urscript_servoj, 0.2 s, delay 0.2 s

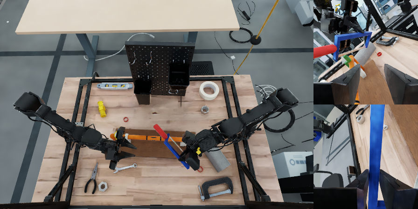R joints 25 73 49 -14 1 55, -162 -115 193, -32 72 -61, 74 -22 -64, 13. L joints -26 74 25 40 -16 33, -132 96 196, -19 -96 -18, -78 26 -57, 31. Camera -314 -31 1029, 45 2 -89, 0 -100 -3
servoj([0.4369, 1.2726, 0.8608, -0.2406, 0.0148, 0.9643]) # right
rq_move(214) # right
servoj([-0.4558, 1.2937, 0.4297, 0.6937, -0.2708, 0.5693]) # left
rq_move(155) # left

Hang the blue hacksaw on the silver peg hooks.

servoj([0.3954, 1.2723, 0.8878, -0.1977, 0.0086, 0.9293]) # right
rq_move(255) # right
servoj([-0.4409, 1.3471, 0.4302, 0.8715, -0.3038, 0.3048]) # left
rq_move(152) # left
